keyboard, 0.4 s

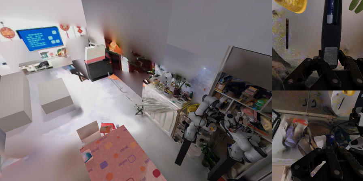R 1339 1541 1235, 40 83 39, -69 0 72, 9. L 1263 1793 1425, -2 100 2, -78 -3 62, 42. Camera 1805, 0 61 79, 100 0 0

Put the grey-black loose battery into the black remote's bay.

R> a21 f42 w7 i1 q1 l2 x9 L> x40
